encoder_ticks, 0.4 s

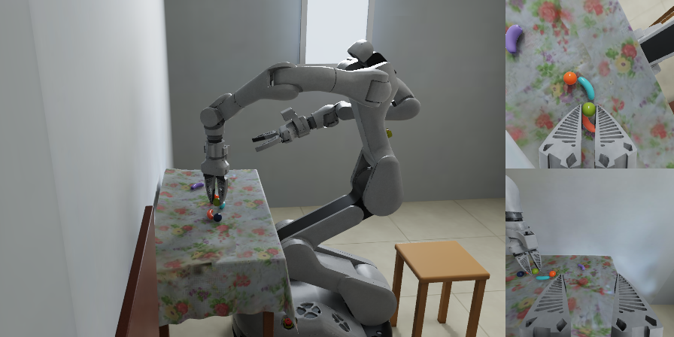R joints -143 4 9 -166 4 -23 7, 358 -258 172, 93 0 -36, 1 -100 1, 119. L joints -33 11 127 -76 -36 21 -59, 539 35 44, 0 0 -100, -87 50 1, 31. Camera 573 1787 811, -9 -93 -34, -100 10 0
422,2090,2150,163,2099,1781,2124,119,1671,2179,3497,1180,1643,2288,1378,31

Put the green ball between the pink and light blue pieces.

422,2090,2150,163,2099,1781,2124,119,1669,2167,3517,1190,1626,2277,1394,25
